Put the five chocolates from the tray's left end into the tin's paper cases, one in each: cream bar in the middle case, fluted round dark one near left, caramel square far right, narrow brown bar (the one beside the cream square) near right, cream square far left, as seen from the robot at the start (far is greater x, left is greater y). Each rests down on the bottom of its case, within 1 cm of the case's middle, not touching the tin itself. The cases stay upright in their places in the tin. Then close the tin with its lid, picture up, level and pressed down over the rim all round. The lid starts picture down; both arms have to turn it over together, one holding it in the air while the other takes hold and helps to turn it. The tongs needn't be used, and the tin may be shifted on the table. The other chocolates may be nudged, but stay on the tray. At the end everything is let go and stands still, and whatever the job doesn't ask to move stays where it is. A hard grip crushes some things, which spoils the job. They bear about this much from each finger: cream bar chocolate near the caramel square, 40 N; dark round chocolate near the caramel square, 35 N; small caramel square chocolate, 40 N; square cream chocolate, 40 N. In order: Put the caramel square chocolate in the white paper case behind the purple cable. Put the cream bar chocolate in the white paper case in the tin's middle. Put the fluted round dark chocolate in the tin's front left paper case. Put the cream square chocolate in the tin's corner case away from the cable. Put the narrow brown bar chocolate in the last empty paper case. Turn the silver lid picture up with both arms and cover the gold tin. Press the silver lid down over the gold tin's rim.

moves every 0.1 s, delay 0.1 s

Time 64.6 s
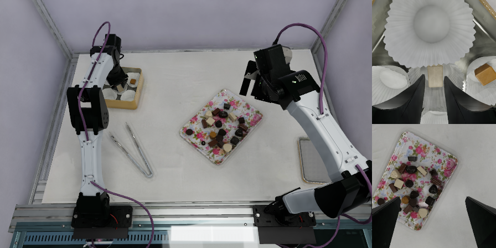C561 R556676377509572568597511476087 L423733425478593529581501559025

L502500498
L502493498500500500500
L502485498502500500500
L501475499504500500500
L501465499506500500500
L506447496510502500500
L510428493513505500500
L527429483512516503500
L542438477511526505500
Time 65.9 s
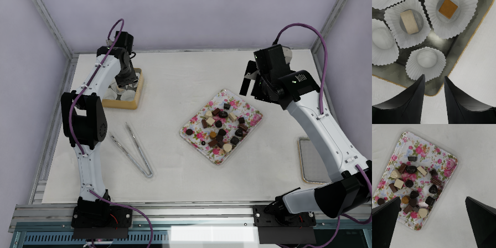C561 R556676377509572568597511476087 L442716412488590542597501525025

L537482481508541502500
L538480481509541501500
L541479482510542500500
L544481479510543500500
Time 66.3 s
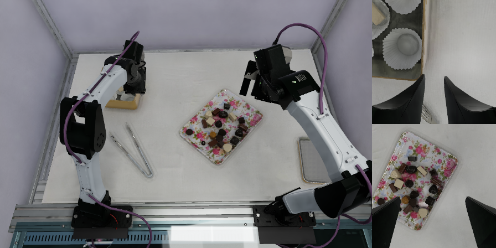C561 R556676377509572568597511476087 L452716404502589545599503490025

L544482478509543500500
L543483478508543500500
L543483478508543500500
L543485475508543500500
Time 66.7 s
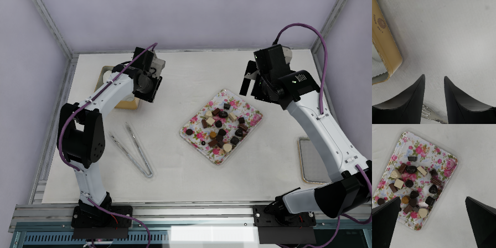C561 R556676377509572568597511476087 L466715396521588543586505449025

L543486473507544499500
L543486472507544499500
L543485472507544499500
L542487470507543499500
